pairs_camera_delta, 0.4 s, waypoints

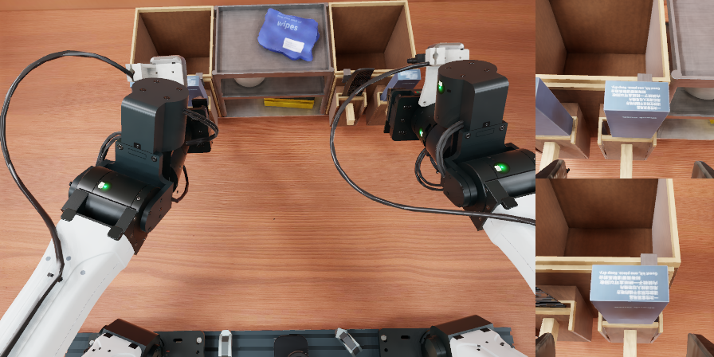R 221 -130 617, -3 -56 83, 100 -3 2, 59. L -130 -111 600, -1 -58 81, 100 -4 -2, 53. Camera 783, -2 -32 -95

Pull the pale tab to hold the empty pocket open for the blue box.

R: position x=+2 y=+0 z=-1 rotation rx=+0.1 ry=+0.7 rz=+0.2 grip=+1 | L: position x=+0 y=+0 z=+0 grip=-1
